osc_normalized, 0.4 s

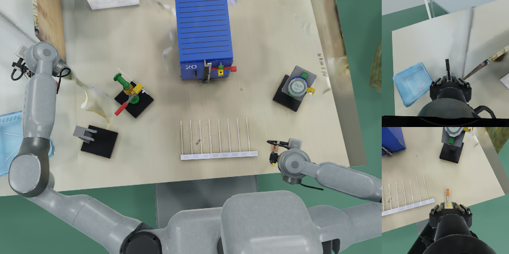R 253 -259 65, 18 -5 -98, -27 -96 0, 32. L 625 612 230, 23 47 -85, 88 -48 -2, 22. Camera 109 85 1492, 20 -1 -98, -8 -100 0

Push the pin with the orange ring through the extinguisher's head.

[0.000, 0.000, 0.000, 0.000, 0.000, 0.000, 0.31, -0.053, -0.114, 0.037, 0.027, -0.001, -0.443, 1.00]
